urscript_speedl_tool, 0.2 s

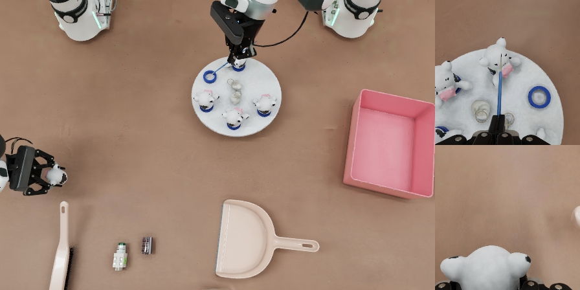R -529 977 243, 53 85 4, -7 9 -99, 53. L 24 802 557, -30 94 -18, -53 -1 85, 3. Camera 1047, -2 94 34, 100 2 0

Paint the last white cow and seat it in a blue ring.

speedl(in_tool([0.213, -0.129, -0.099, 0.03, -0.01, -0.04]), a=5) # right
rq_move(216) # right
speedl(in_tool([-0.061, -0.043, -0.018, -0.31, 0.07, 0.69]), a=5) # left
rq_move(255) # left
